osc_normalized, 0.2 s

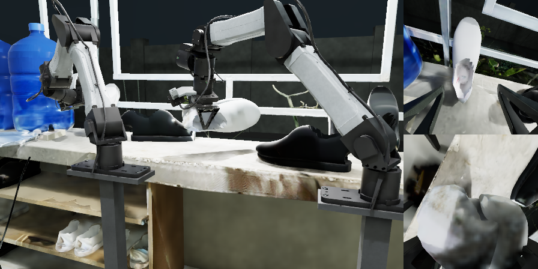R 251 148 115, 24 15 -96, 76 59 28, 78. L 371 687 141, 95 2 -33, 10 -97 23, 95. Camera -623 -182 241, 92 35 -18, 35 -94 0

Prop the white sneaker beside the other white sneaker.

[0.076, 0.081, 0.082, 0.290, 0.123, -0.164, 0.24, -0.067, -0.152, 0.102, -0.297, 0.114, 0.093, -0.93]
